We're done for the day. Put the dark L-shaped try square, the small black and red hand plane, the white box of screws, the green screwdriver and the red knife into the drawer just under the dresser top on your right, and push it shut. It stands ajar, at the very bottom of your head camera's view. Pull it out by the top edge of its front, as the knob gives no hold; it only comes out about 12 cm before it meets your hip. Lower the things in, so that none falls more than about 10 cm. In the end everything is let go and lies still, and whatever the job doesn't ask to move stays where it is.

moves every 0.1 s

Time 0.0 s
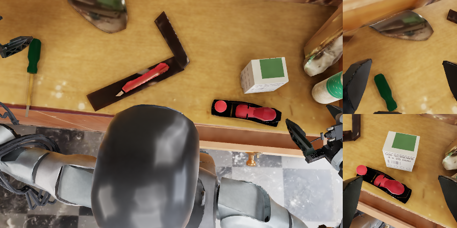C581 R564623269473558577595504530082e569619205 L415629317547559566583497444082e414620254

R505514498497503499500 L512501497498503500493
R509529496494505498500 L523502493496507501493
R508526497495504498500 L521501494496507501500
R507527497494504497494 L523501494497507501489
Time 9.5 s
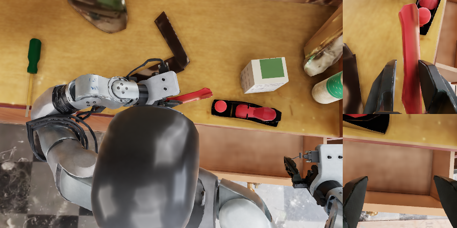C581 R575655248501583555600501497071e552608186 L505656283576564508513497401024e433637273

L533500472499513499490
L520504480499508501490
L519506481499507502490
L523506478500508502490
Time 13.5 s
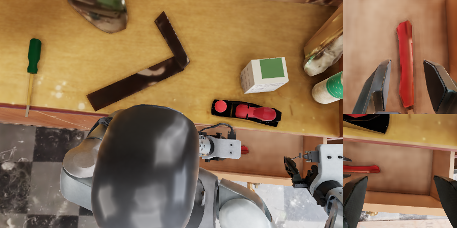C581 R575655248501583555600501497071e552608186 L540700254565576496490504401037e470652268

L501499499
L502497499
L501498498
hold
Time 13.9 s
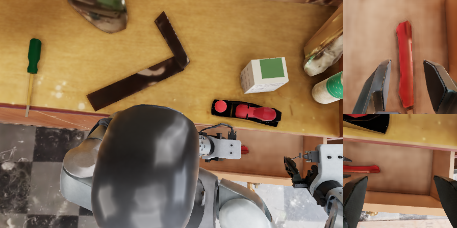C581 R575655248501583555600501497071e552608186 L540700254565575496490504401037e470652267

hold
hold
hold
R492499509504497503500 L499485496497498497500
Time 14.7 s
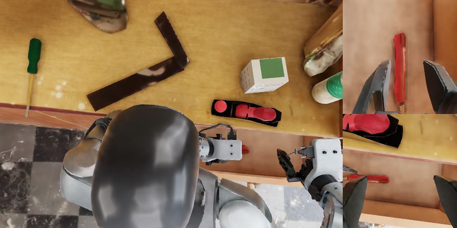C581 R570654254493578562600507503071e553611187 L540690252570571495494499400037e468653268

R482499517507496506500 L488461499492494495500
R487499512505497505500 L492472498494496496500
R487499512505497505500 L486475504495495497500
R485498514506496505500 L481474510496494497500
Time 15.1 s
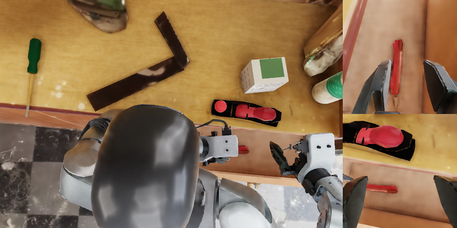C581 R565653258487573567599512507071e555614188 L536679253574567495501493400037e463653269

R482498517507496506500 L476469512495493496500
R486499512505497505500 L483477507496495497500e487502498
R485499513505496505495 L481482511496495498500e484501498
R482498516507496506495 L476484518497494499500
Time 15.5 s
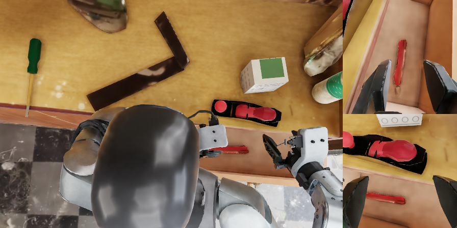C581 R560652263480567571598517512068e556616189 L529671257576565498508488401037e457653269

R477497520508495507500 L471482523498493499500
R482498514506496506500e505503505 L480486514498495498500
R482499514505496506500e506502506 L479489515498495499500
R480498516506495506500 L475491520498494500500
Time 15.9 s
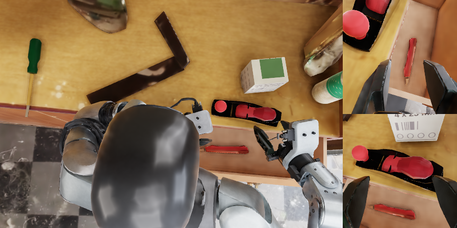C581 R554652269472560575596522518067e558619191 L520666264577564504516487402037e448651270

R476497519507494507500 L469490524498493500500
R481498513505496506500 L479492516498495499500
R480499512504495506500 L478493516498495500509
R477499514505494506500 L474493519498493501509
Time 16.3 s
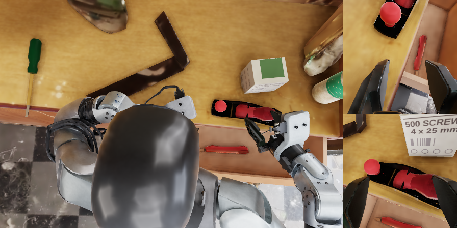C581 R548651274465553577593526524067e560622195 L511664272576564509523485404043e439647270

R474498516506493506500 L467493524499491502500
R480499511504495505500 L478494516499494500500
R479499511503495505500 L477494517499494500510
R476498513504494505500 L472495520499492501510
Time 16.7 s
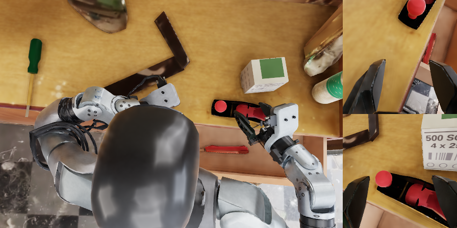C581 R542651279458547577590530531067e563625199 L502662278575565514531484406052e430642267

R472497516505493506500 L464496525499490503505
R478499511503495505500 L475496519500493502500
R478500511502495504500e508503515 L474496520500492502508
R476500513502494504500e509505519 L469498522499490503508
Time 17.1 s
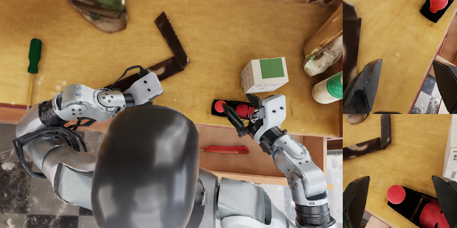C581 R535650284451542577587532538067e565629204 L493661284572567520539484409060e423638263

R472499516504493505500 L462499525499488504505
R479500511502496505500 L472497520500491503500
R480503512501497503500 L471498520500490503500
R478503515501498501500 L467499521499489504500
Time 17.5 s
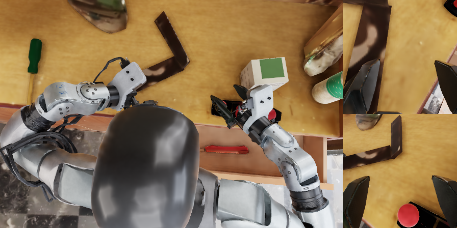C581 R528650289446537576584534543067e567632211 L483661290567570526549485414063e418633258

R473503519502497501500 L460501524499487505500
R480504512 L470499520500490504500
R481506512 L468499519500490504500e492485490
R480506514500499500500 L464499518499488504500e492484489
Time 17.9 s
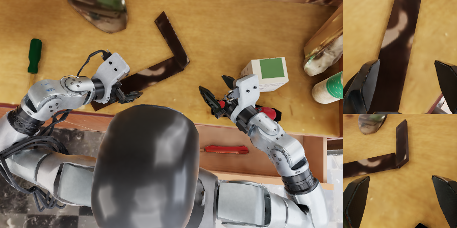C581 R522651294445536575583534544067e568636219 L474661295561573531558486419063e416630254

R476505518 L458499521500486505500
R482506512 L470496518501490503500
R483506513500499498500 L467496517501489504500
R482506515501499497500 L462497516501488504500
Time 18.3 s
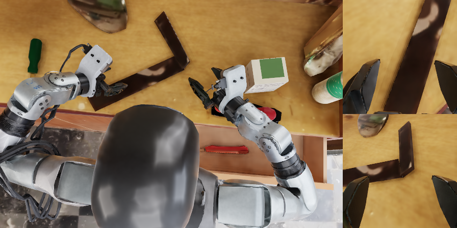C581 R515653301445536575583534544067e565641229 L461662300553576538569487429063e414627250

R479505519501499497500 L455498517501485505500
R484506513 L466495516502489504500
R486506512500499498500 L465494515502489504500
R487505513500498497500 L461496513501488504500
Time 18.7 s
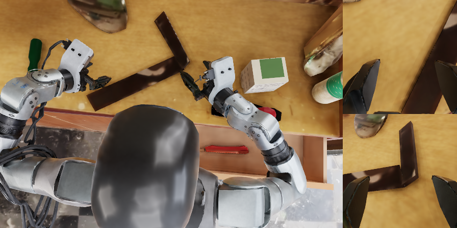C581 R511656306446537575584533544067e562644235 L452662303546578544577490437063e413625248

R484503516500497497500 L454497513501485504500
R488502511500498498500 L465495511502489504500
R492501505 L464494511502489504500
R495497502 L460495510502488504500
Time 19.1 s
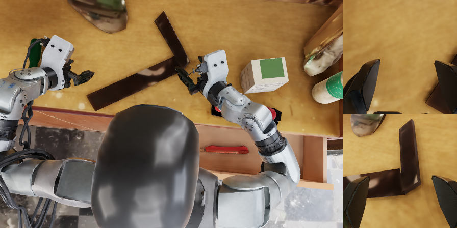C581 R508658309446540574584532544067e560645240 L438662307536579550586493449063e412625245

R495494502503498499500 L453495511502485504500
R494493502503498500500 L465493510503489504500
R494493501503498500500 L465493508503489504500
R494492501503498500500 L463494507502488504500
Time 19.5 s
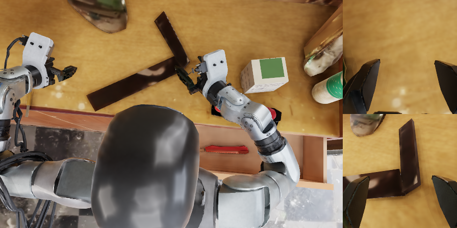C581 R508658310446540574584531544067e560645241 L426661309526579555592497461063e412624244

R495494501 L462494507502488504500
R497496500 L467494506502490503500
R499498500 L475494505502493503500
R499498500 L479494504502494503500
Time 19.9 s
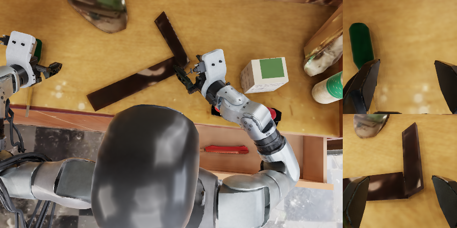C581 R507657310445539574584530546067e560645241 L417661310518579559596499471063e412624243

L481495504501494503500
L482495503501495503500
L485495503501496503500
L487495503501496502500
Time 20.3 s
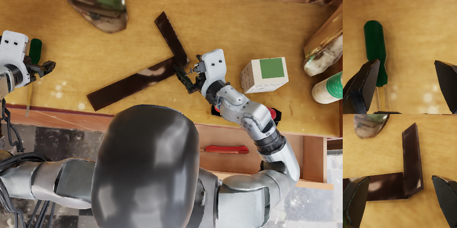C581 R507657310445539574584530546067e560645241 L414661311515579560597501475063e412623243

L488495503501496502500
L488495503501497502500
L488495503501497503500
L489495502501497503500
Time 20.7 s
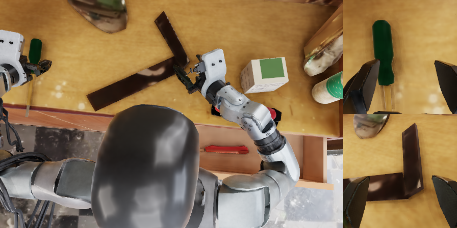C581 R507657310445539574584530546067e560645241 L411660311512579561598501479063e412623243

L492496502501498502500
L493495502
L494496502
L495496501
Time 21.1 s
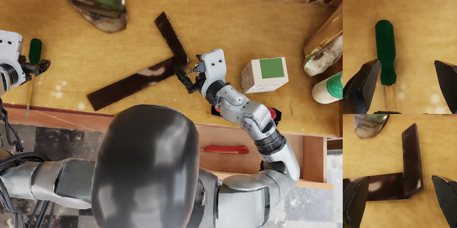C581 R507657310445539574584530546067e560645241 L410660311512578561598502479063e412623243

L495496501
L495496501
L496497501
L498498501
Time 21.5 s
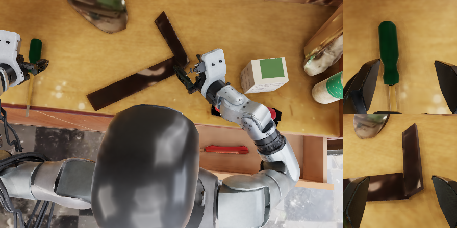C581 R507657310445539574584530546067e560645242 L409660312510578561598503480063e412623243

hold
hold
hold
R497503508498500495500 L495505499500498500500
R494506516497499491500 L491511499501495499500
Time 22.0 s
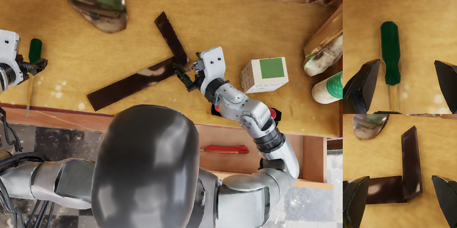C581 R506656312446540574584527546067e559645245 L408660312509578562598503481063e412623243

R490515523494499485500 L487521498501493498500
R490523527492500481500 L486528496501493498500
R490527529491501480500 L489526497501495499500
R493530529491503480500 L493523498501496500500
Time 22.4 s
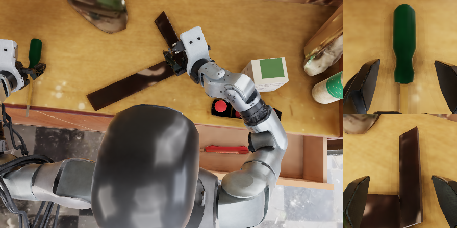C581 R500659321452552571587515548067e553641258 L404667311506577564599501489063e412627241

R496531525492503482500 L497516498
R498530522494503485500 L499510499
R501521513496502491500 L500506500
R501515509498501495500 L501505499
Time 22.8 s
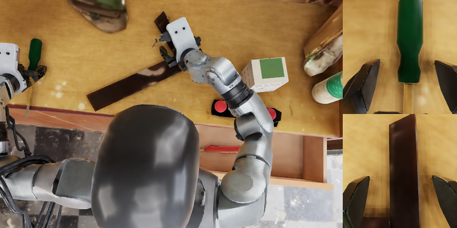C581 R499669329465565567590503544067e544638266 L403671311504576564600502491063e412629241

R500511508499501497500 L502503500
R498507506500500498460 L502502500499501499460
R500503503500500499460 L502503499499501499460
R500499502501500500460 L501503499499500500460
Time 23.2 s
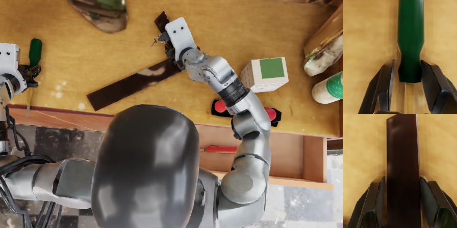C581 R498672330466566567590502544034e543638267 L403671311505577564600501491029e413629241

R500498502501500500467 L502501500500500500470
R500498502501500500467 L502501500500500500473
R501498502501500500467 L502501500500500499473
R501498502 L501501499500500499473
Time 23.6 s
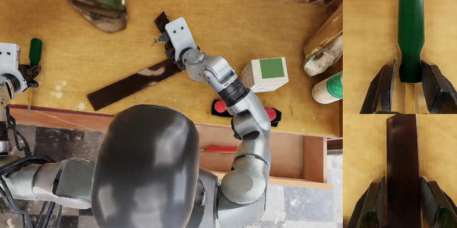C581 R498672330466566567590502544034e543638267 L403671311504577564600502491028e412629241

R500492502 L501495499
R500487501 L501489499
R500478501 L501479500
R498470501 L500470503
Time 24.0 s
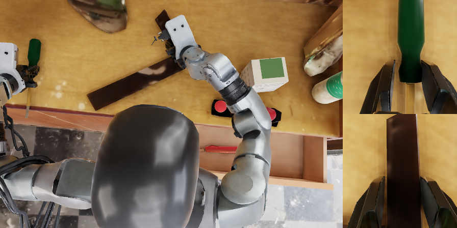C581 R499668330467567567590500544034e543637268 L403668310504578563600501492028e412628241

R498476501 L500477503
R498487500 L500488502
R499495500 L500494502
R498495501 L500495503
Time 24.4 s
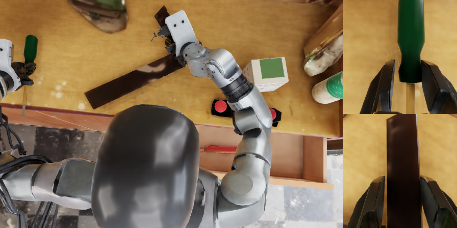C581 R499665330467567566590501544034e543635269 L403665310505577563600501492028e412626241

R498495501 L500495503
R498495501 L500495502
R498495501 L499496502
R499496501 L500497502
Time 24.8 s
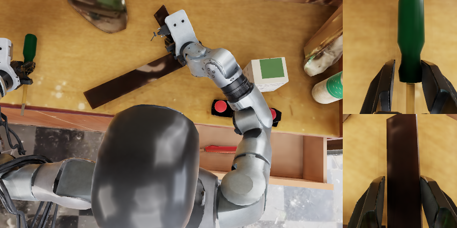C581 R498664330466566567590502544034e543635269 L403664310505577564600501492028e412626241

R499498501
hold
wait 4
R507488495501502502490
R515476491503503504490
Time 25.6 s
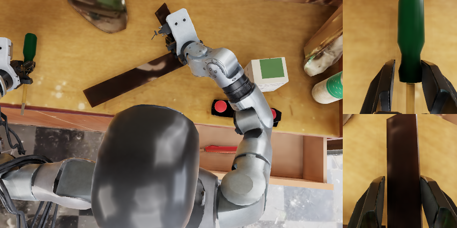C581 R500661330467565568591502542034e545635267 L403664311505577564600501492028e412626241

R527465481506504510490
R536461474509505514490
R542459470511507516490
R541456469513507517490
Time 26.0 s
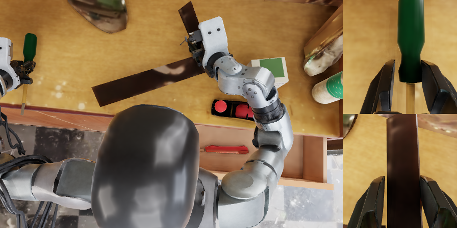C581 R515650321465553577593511534034e556639257 L403664311505577564600501491028e412626241

R535462473512507515490
R530468478512507512490
R527473480510506511490
R520482486507504507490
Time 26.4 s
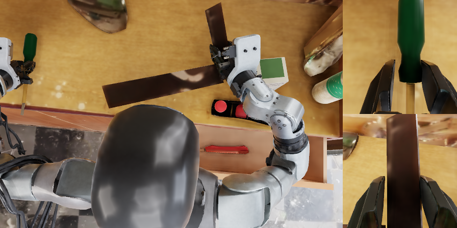C581 R526640313467538586594520528034e563641243 L403664311505577564600501491028e412626241

R521486484505505506490e504505477
R524489479504506506490e504506472
R531490474503508506490
R519492482502504503490
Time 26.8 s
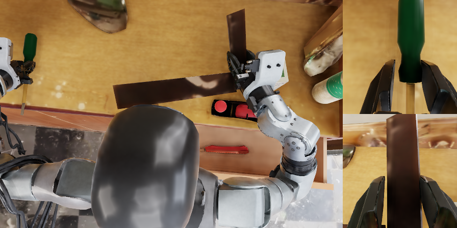C581 R535635307472531591594525521034e564642233 L403664311505577564600501491028e412626241

R519494482501504502490
R522498477499505502490
R525501475498506502490
R524501473498506501490
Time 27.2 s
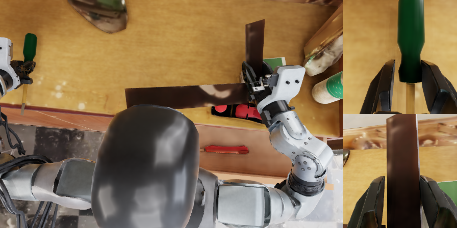C581 R543633299478529593595527514034e565642223 L403664311505577564600501491028e412626241

R525504471497507500490
R525506469495507499490
R524508469494507499490e495487458
R524511467492507499490e492484457
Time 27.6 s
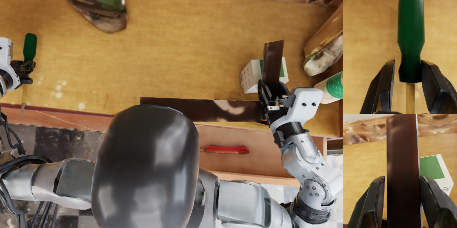C581 R551636288486535593596526504034e563640211 L403664311505577564600501491028e412626241

R525511467492507499490
R518505478496505499490
R518511476493505498490
R520516471489507498490e488486472
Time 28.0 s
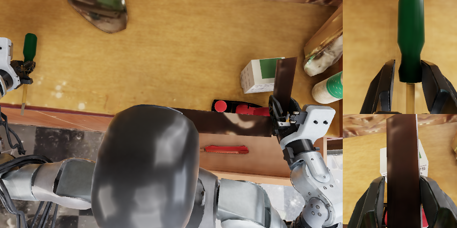C581 R558637280493540591597524497034e559637202 L403664311505577564600501491028e412626241

R524521464486508498490e485482468
R517514475491506499490
R517513476491506499490
R518519470487507499490
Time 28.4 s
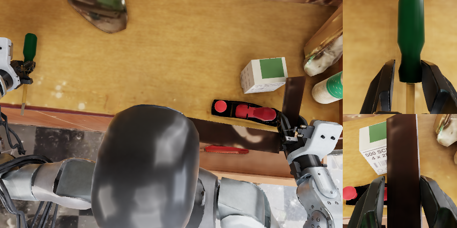C581 R563642271500549587597521488034e555633195 L403664311505577564600501491028e412626241

R521523463484508499490
R522523463484509499490e485482479
R522524462483509499490e486478479
R521522465484509499490
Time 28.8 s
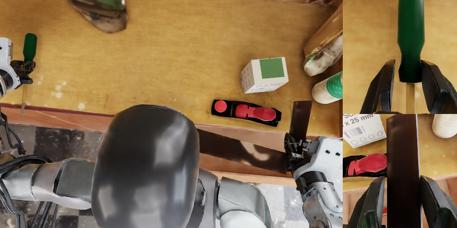C581 R570649260509563577596515476034e551629189 L403664311505577564600501491028e412626241

R520523467485508500490
R521525464483508501490
R520526463483509501490e493480489
R520527463482509502490e496478491
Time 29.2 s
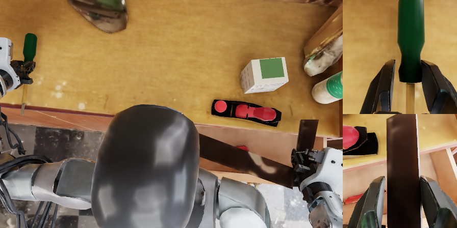C581 R576656250515574565594510467034e549625187 L403664311505577564600501491028e412626241

R520527465482508502490
R519525468483507502490
R520529469482505502490
R522532469480504503490
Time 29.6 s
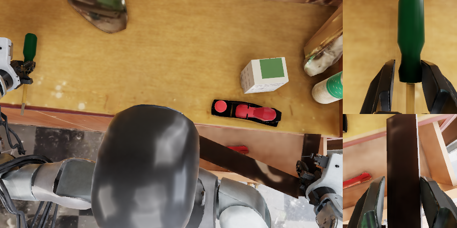C581 R582664243517584552592506461034e551622187 L403664311505577564600501491028e412626241

R519529471481504502490
R516531484483499502490
R513533499485493503490
R511528500487493502490
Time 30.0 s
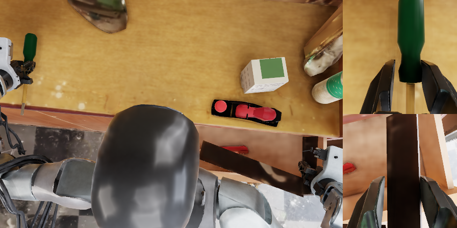C581 R587674242512592539594502466034e559621193 L403664311505577564600501491028e412626241

R507526503491492502490
R505522518497488500490
R504518524499486500490
R500500500500500500490
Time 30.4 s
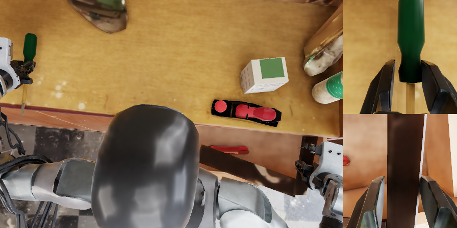C581 R588680243507594532595503470034e562622197 L403664311505577564600501491028e412626241

R500500500500500500490
R506501495496498499490
R504500491
R504499493e499496497
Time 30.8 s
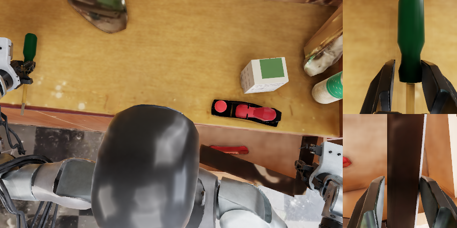C581 R588679243507594534595504469034e562622196 L403664311505577564600501491028e412626241

R503500493
R503500493497501499490
R503497489494501500490
R502495485490500501490
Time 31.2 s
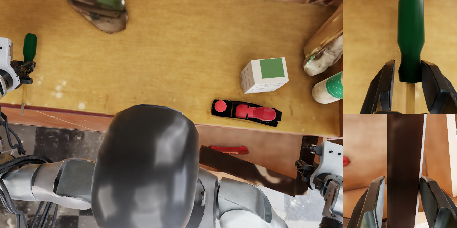C581 R588679243508594532595502470034e563621197 L403664311505577564600501491028e412626241

R502494483487500502490
R499496481484501504490
R500501483482502504490
R500504487481502504490
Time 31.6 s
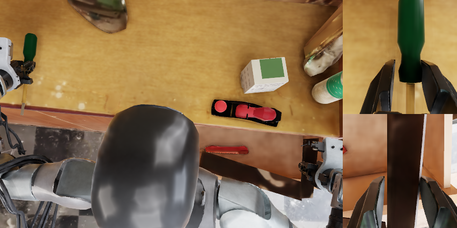C581 R589677241506598520596500473034e566617201 L403664311505577564600501491028e412626241

R500507487482502503490
R500507484483503503490
R500505484488503502490e505488511
R500503485492503501490e502489504
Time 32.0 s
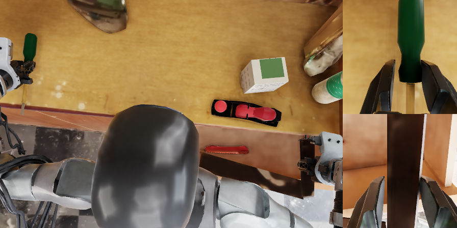C581 R589678241503600506597499474034e570615208 L403664311505577564600501491028e412626241

R500502488495503501490
R500502491497503501490
R501502489496502501490
R501501490496502500490
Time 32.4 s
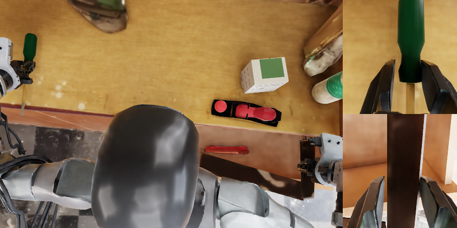C581 R589678240503600505596499473034e570614208 L403664311505577564600501491028e412626241

R500501492497502500490
R500501495
R500500497
hold
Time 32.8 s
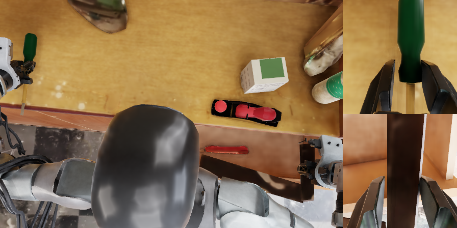C581 R588678238502600503596499472034e570614208 L403664311505577564600501491028e412626241

hold
hold
hold
R499504509501499502490
R498508518502497504490
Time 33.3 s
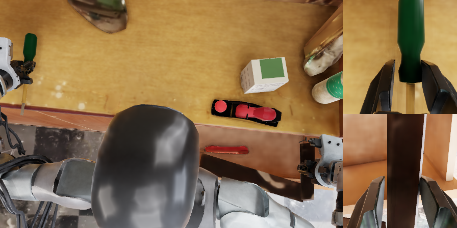C581 R589679240502600504596500472034e571614209 L403664311505577564600501491028e412626241

R499511524502495505490
R499512524501494505490
R501512523500492502490
R503512521500491500490
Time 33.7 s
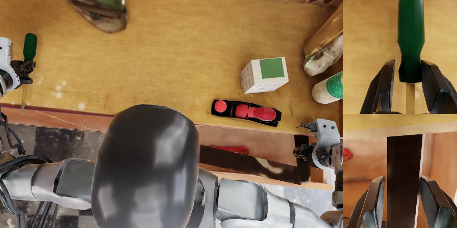C581 R588682250496600508598506479034e573616217 L403664311505577564600501491028e412626241

R505515516504492499490
R507517512509493498490
R506516508514495498490
R505513509517496498490
